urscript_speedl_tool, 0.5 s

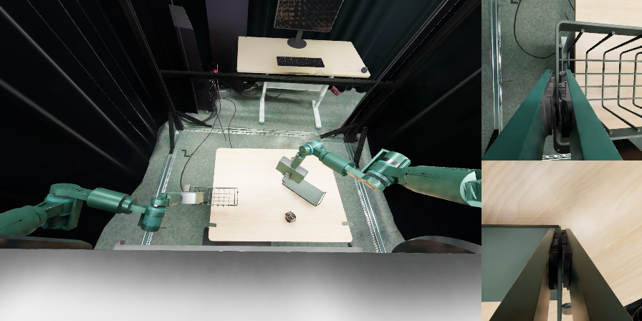R 283 909 373, -5 100 -6, -79 0 62, 4. L -220 803 238, 9 94 33, 100 -9 -2, 6. Base. Camera 987, 2 88 48, 100 -2 0

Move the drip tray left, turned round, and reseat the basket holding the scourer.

speedl(in_tool([0.015, 0.009, -0.054, 0.00, 0.01, 0.14]), a=5) # right
rq_move(255) # right
speedl(in_tool([0.000, 0.000, 0.000, 0.00, 0.00, 0.00]), a=5) # left
rq_move(255) # left
set_base([0.000, 0.000, 0.000])
